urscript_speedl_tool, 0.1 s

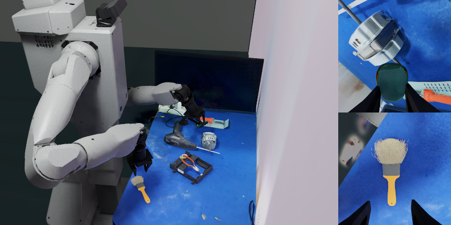R -128 1030 1042, 0 100 0, 90 0 43, 49. L 170 1019 1391, 50 87 -4, -63 39 67, 29. Camera 1137, 0 56 83, 100 0 0

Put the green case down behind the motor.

speedl(in_tool([0.000, 0.000, 0.000, 0.00, 0.00, 0.00]), a=5) # right
rq_move(114) # right
speedl(in_tool([-0.019, -0.207, 0.105, -0.03, -0.03, -0.03]), a=5) # left
rq_move(228) # left
